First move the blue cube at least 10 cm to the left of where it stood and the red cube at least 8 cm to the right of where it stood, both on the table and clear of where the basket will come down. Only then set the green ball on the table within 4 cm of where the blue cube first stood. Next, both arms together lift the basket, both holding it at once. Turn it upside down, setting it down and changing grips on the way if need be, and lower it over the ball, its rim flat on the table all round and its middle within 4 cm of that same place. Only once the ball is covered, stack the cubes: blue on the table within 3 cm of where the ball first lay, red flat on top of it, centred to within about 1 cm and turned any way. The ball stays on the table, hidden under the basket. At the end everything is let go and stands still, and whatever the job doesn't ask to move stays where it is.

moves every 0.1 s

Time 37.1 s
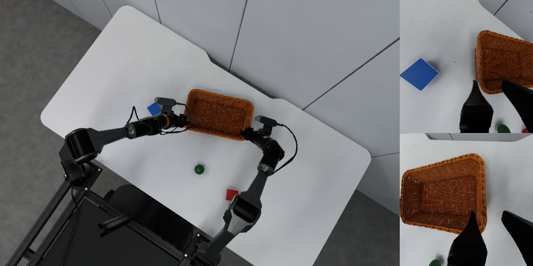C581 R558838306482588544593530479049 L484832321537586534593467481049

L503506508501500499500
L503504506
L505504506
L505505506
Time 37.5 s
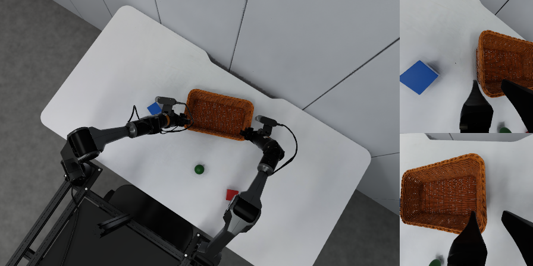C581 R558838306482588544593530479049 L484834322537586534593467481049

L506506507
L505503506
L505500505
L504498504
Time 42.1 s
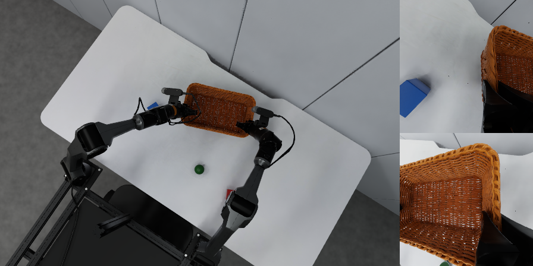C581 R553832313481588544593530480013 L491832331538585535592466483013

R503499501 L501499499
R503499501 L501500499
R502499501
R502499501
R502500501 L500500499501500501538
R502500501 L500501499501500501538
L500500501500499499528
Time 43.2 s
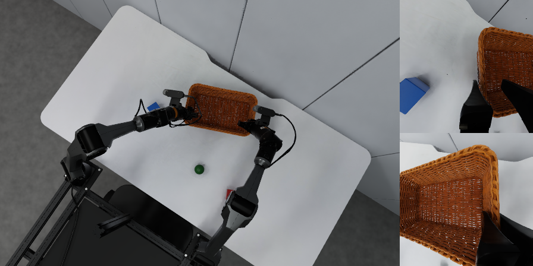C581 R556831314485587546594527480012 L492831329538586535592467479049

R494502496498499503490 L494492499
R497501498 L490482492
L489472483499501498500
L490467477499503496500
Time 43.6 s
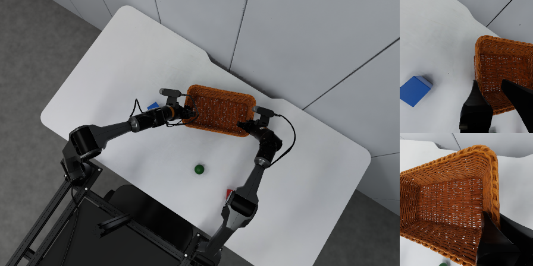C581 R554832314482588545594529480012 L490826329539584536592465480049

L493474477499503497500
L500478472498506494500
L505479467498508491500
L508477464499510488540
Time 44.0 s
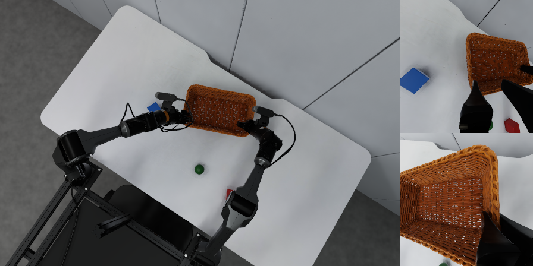C581 R554831314482588545594529480012 L488817322547582534588459477049

L512474463500510486540
L511471464501510484535
L509470464501509484516
R491501494500502506490 L505468465501509483505
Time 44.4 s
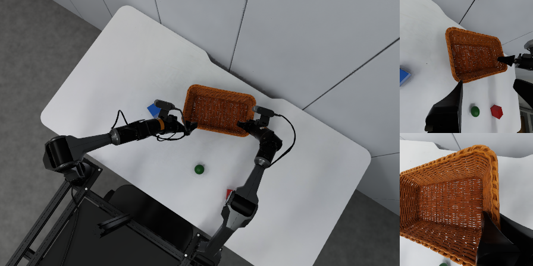C581 R554831314482588545594529480012 L491808311563572529577445468099

R482502489500504513490 L503467465502508482500
R473501483499506519490 L501467467503507482500
R471497482500507521490 L499467469502506482500
R471493481501508522490 L499468472503505482500
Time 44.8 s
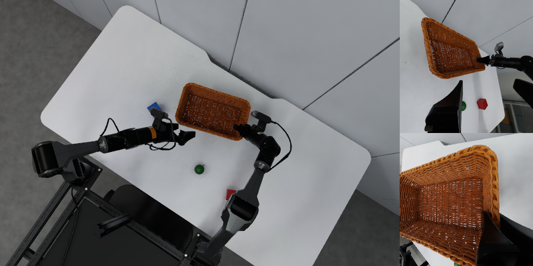C581 R547833309469584544585545473012 L491797301578558525563432461099

R471491481501509522490 L499469474504504482500
R473489482502510522490 L503472477505502480500
R475489483502511522490 L506475481506499479500
R479488484502512521490 L511485490508494480500
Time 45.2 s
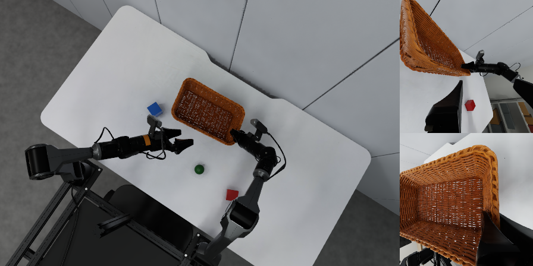C581 R536830302453573550564567462012 L492787292590535525543422455099

R481488484502513520490 L514493498510491482500
R483488484501513519490 L513505506511488488500
R484488484501513518490 L510514510511486493500
R487488485501513517490 L506518512511486497500
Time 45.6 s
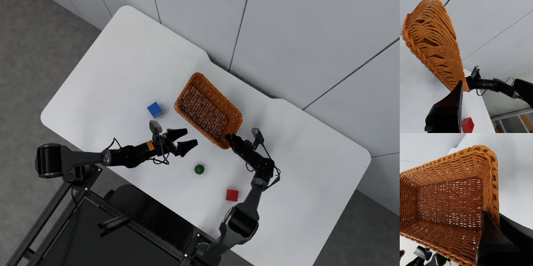C581 R531826297447562558540579453012 L497787294590517539537421451099

R489489486502512516490 L503517512510487499500
R493492490502509511490 L501513508507491501500
R494493490502508509490 L502511506505494501500
R494493490501507508490 L505509505503496501500
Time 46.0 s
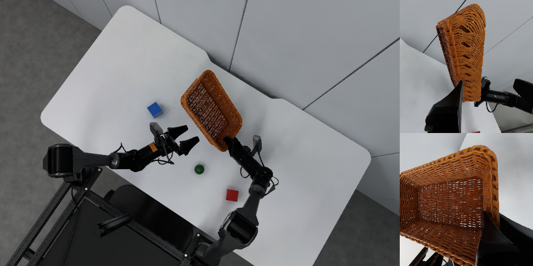C581 R529824294447554565522583449012 L497791297586513549541425449099

R494494490501506508490 L506508504503497501500
R495495492501504505490 L506505502502498501500
R496495492501504505490 L506504502
R495495491502505506490 L508503503
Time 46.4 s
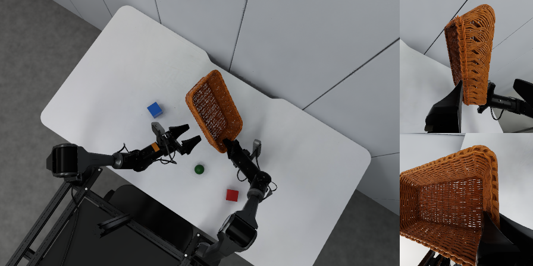C581 R528823293448551568513584447012 L499792298585513551542426448099

R495495490502506506490 L509503504
R496496492502503504490 L506503504
R497496495 L504504502
R497497496 L502504501
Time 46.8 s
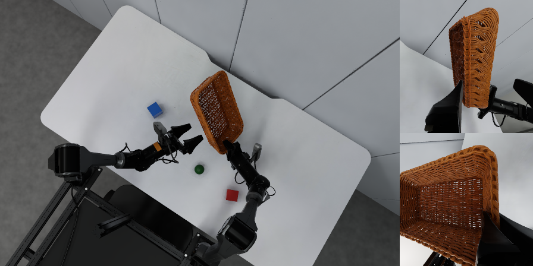C581 R528823291449548572505584447012 L500792298585512551542425448099

R496497496 L502504500
R495497496 L502504500
R495497496 L502504500
R496497497 L501504500
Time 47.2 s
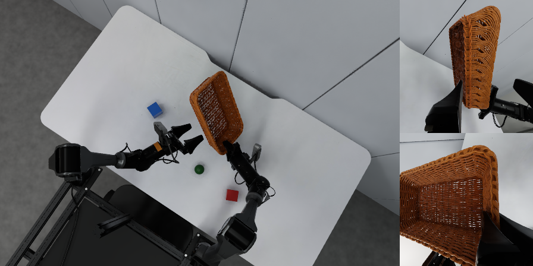C581 R528822291450548572506585447012 L501792299585512551542426448099

R497497498 L501503501
R497498499
R498499500
hold
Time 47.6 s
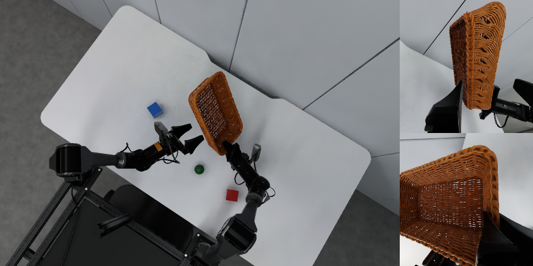C581 R527822290449547572506585448012 L501792299585513551542426448099

hold
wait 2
L505505505501498498500
L511509511502496495500
L517507515501496495500
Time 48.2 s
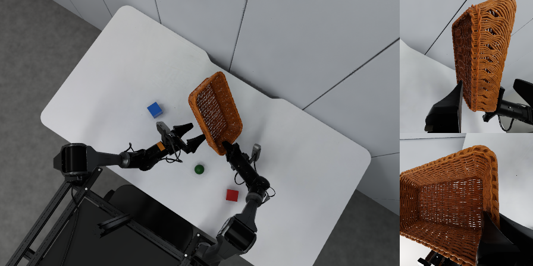C581 R527822290449547572506585448012 L503795300584513553544427448099

L521501516501498495500
L521496513501500496500
L519495511501501497500
L512497505500501498460
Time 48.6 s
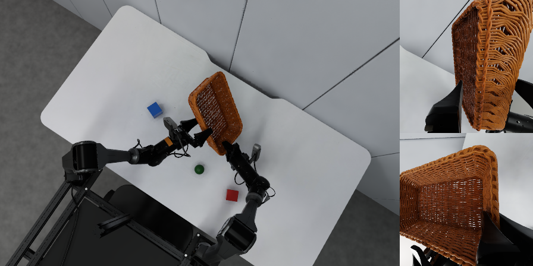C581 R527822290449547572506585448012 L509796306583509555543426449092

L506499501500501499460
L502499498500501499460
L501501498500501500460
L501501498500501500460
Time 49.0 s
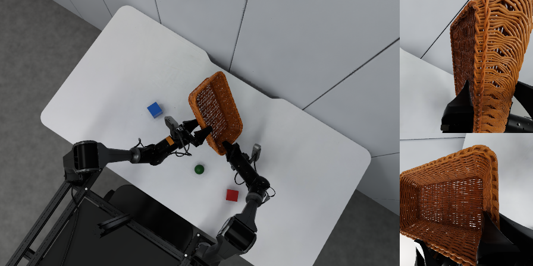C581 R527822290449547572506585448012 L510796306583509555542425448076

L501501498500501500460
R500500500500500500535 L501501498
R500500500500500500535
R500500500499500500525
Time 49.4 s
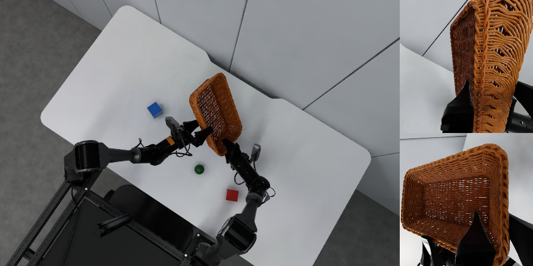C581 R527821290448546572505586449040 L510798306583511555543425449076

R501502499499501499506 L499493500
R502503499 L499491501
R502503499 L499492501
R502503499 L499492501
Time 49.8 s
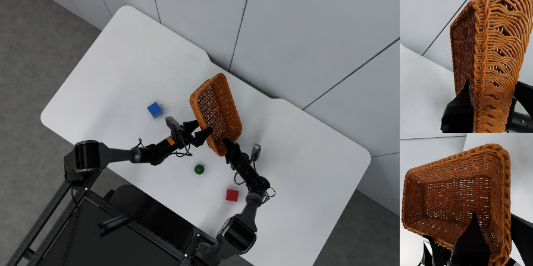C581 R527821291448546572505586449045 L511798306583511554543425449076

R507498490 L499493501
R512493482 L499493501
R518490472498500498500 L499494501
R518488467498498498500 L499496501
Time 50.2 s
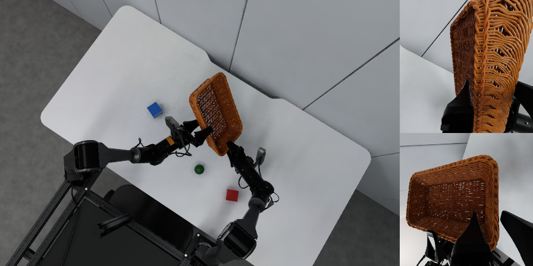C581 R532818286451548573507586449045 L510797306583510555542425449076

R519490464497495494500 L500498500510501506490
R520494463496494489500 L500500500520501513490
R522497464496492484500 L500500500535502522490
R525498466496491480500 L500500500544503528490
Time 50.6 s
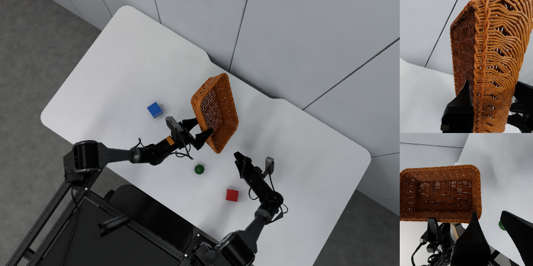C581 R540815275454556569522582447045 L510797306583510555551447432076

R526499467496490478521 L500500500552504533490
R527499467496490477521 L500500500555504535490
R527499466496490477510 L501500500557504537490
R527499466496490477500 L501501500557504537490
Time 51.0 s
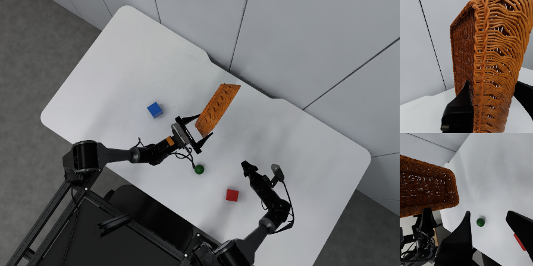C581 R548814265463568563544573448065 L511797305583509555554507416076

R527499467495490477500 L501501499552504534490
R528499467495490477500 L502500499546503531490
R529499467496491477500 L503501491534508522490
R530499467496491476500 L505502483523513515490
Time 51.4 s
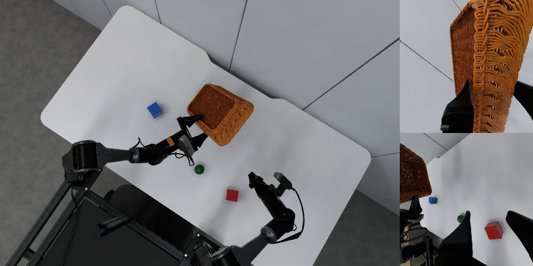C581 R558813254476579556569554452065 L510798305585508553534569435076

R530499469496491477500 L505505477516517511490
R530500470496492477500 L504509474514518511490
R529500472496493479500 L501513473513518512490
R528500474497494480500 L499515474513517511490
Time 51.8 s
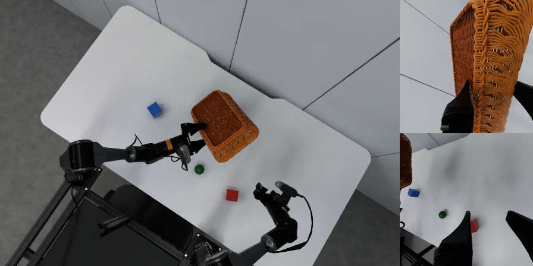C581 R566812244490585552584535459065 L511800296593511535513581443076

R525500476497494482500 L497516475513517511490
R523501477497495483500 L495517475513517511490
R520502479496495485500 L493518475513517512490
R518503480496496487500 L491520476512516512490
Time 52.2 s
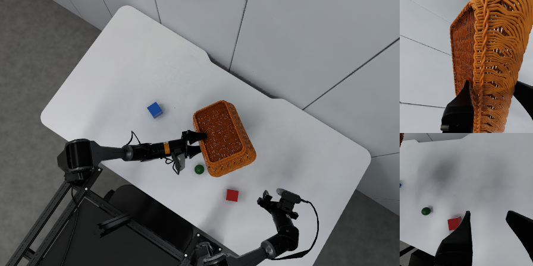C581 R574812238503586550591518464065 L509805288597517518492589456076

R516503481497496488500 L489522476512516512490
R515503482497497488500 L487523477512516511490
R514503484497497489500 L485524479512516512490
R514502485498497490500 L483524480512515512490
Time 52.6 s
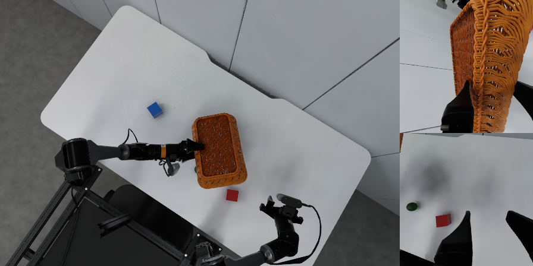C581 R578811233511586549595506468065 L504812280596527502474593473076

R513503486498497491500 L481524481511515512490
R512503486498498492500 L480525483511514511490
R508503491499499495500 L481524486510513510490
R504502495 L481523488509511510490
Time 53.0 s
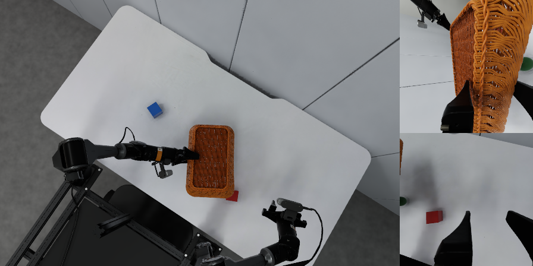C581 R581812230516586549596498472065 L498818274592537488462592491076

R502502498 L482521490509510510490
R502502498 L482520492508509509490
R502503498 L483521494507507508490
R502503498 L484521496506506507490
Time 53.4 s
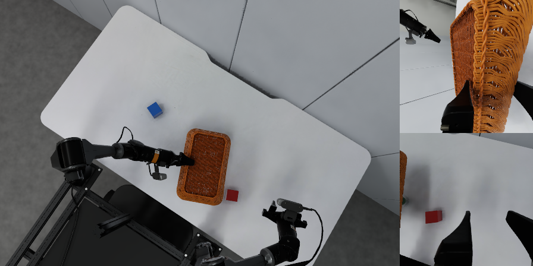C581 R581811229517586549596497472065 L492823270587545481455589505076

R501502499 L487521498505504506490
R501502500 L490519500504503506490
L494516501503501504490
L496517502502500504490
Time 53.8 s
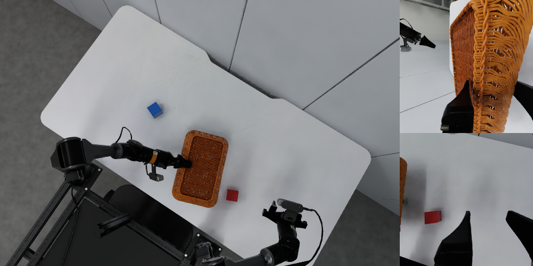C581 R582812229517586549596497471065 L489826269585548478453587511076

L496518502501500504490
L496518503500499504490
L497515503499498503490
L498515502
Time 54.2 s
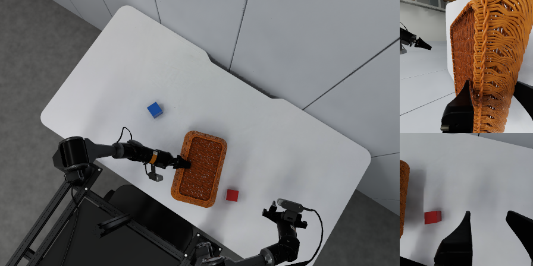C581 R582812229517586549596497471065 L488829269584550478452586513076

L499515502
L500515503499498502490
L499513503499498502490
L499510503499498502490
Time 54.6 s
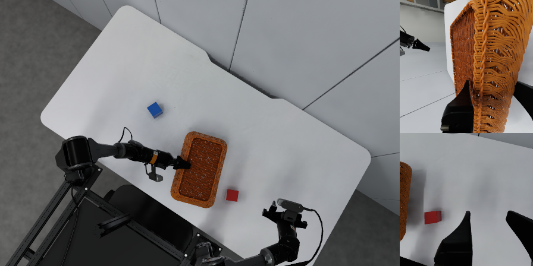C581 R582812229517586549596497471065 L488831268583550477452586515076

L499508504499497502490
L500508504499497502490
L499508504499497502490
L499508503498497503490
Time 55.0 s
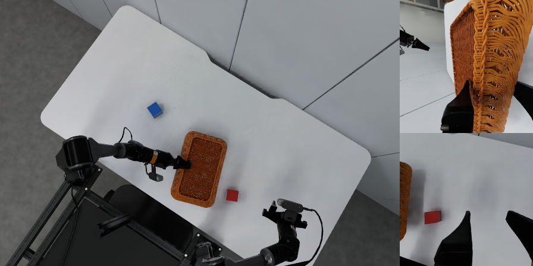C581 R582812229517586549596497471065 L488832269583550478452586514076

L499507502499498502490
L500505502
L500503502
hold
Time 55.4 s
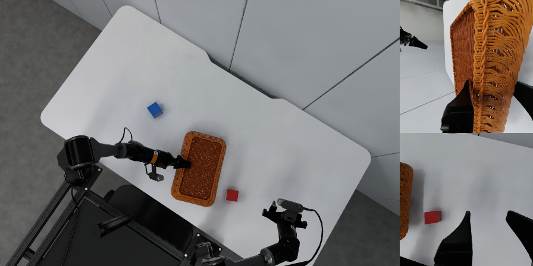C581 R582812229517586549596497471065 L488833269583551478450586512076

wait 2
L499511500500500499490
L498523500500501498490
L498532500500502497490
L499535499500502497490
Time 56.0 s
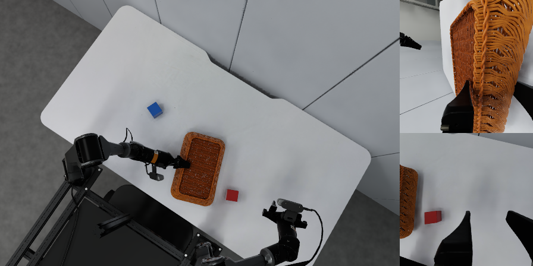C581 R582812229517586549596497471065 L487842269583551478450586513076

L501529499500501497490
L501522499
L502510499
L502503499
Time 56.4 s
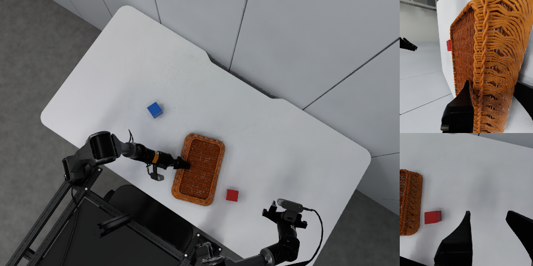C581 R582812229517586549596497471065 L487849269584549477452587513076

L501502499499500500514
L500501499500500500512
L500502500500500500509
L499503500
